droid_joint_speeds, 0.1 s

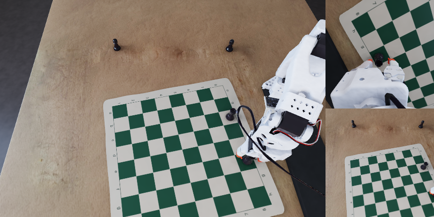R joints -57 3 18 68 -73, 111 163 39, 0 1 -100, 95 -31 0, 32. Camera 293 285 493, 0 -48 -88, -100 5 -3

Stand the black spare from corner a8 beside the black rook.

[-0.01, -0.15, -0.47, 0.60, -0.01, 0.71]
